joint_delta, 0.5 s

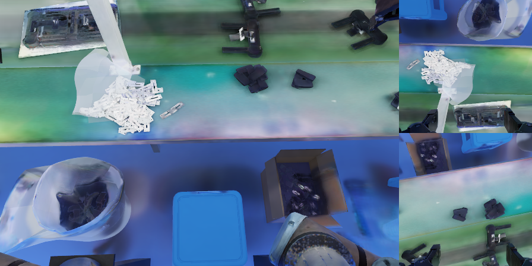R joints 59 -114 108 -103 -74 -18, 446 -351 389, 40 7 -91, 16 98 14, 88. L joints 73 -125 112 -102 -82 -16, 375 377 416, 46 -1 -89, -1 100 -1, 88. Camera 86 26 738, 41 -2 -91, -3 -100 1

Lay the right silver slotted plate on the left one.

R725719459379432872500
